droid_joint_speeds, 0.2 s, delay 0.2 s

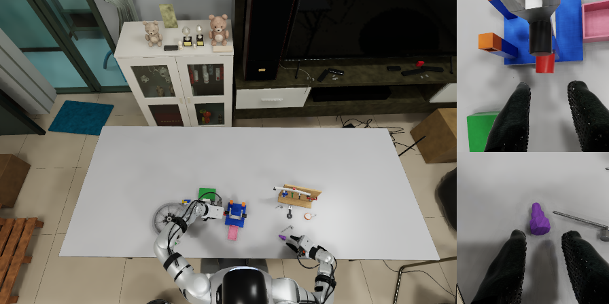R joints 24 -48 -8 24 25 -19 69, 193 -253 30, 52 69 -50, 80 -60 -1, 28. L joints -70 55 -92 12 -33 -2 -41, 315 80 84, 11 -58 -81, -95 18 -26, 28. Camera 28 42 1169, 49 -1 -87, -1 -100 0

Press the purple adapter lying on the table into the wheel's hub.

[-0.48, 0.06, 0.21, 0.47, -0.20, -0.27, 0.27, 0.64, 0.00, 0.00, 0.00, 0.00, 0.00, 0.00, 0.00, 0.63]
